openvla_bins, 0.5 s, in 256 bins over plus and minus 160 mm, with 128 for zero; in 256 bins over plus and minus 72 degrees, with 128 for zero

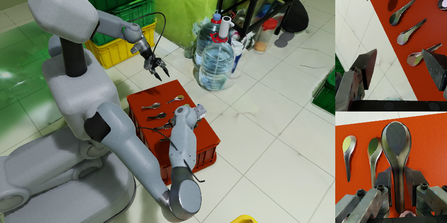R 136 57 1197, 21 12 97, 52 83 -21, 18. L -17 -195 1249, 57 76 32, -75 32 58, 58. Camera 1318, 0 -61 -79

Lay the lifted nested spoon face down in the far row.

139 152 160 95 143 132 10 98 96 161 99 81 110 146
